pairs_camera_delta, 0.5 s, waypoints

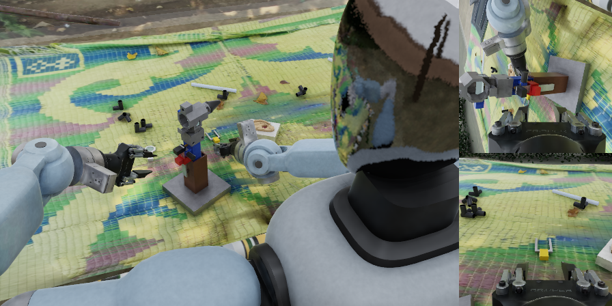R -22 -31 1331, -36 -15 92, 91 -28 31, 51. L -183 24 1018, 47 -1 88, -31 93 18, 39. Camera 883, 0 -75 -66

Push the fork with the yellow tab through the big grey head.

R: position x=-17 y=-8 z=+45 rotation rx=-5.2 ry=-0.4 rz=-0.1 grip=-17 | L: position x=+0 y=+0 z=+0 rotation rx=+0.0 ry=+0.0 rz=+0.0 grip=+1
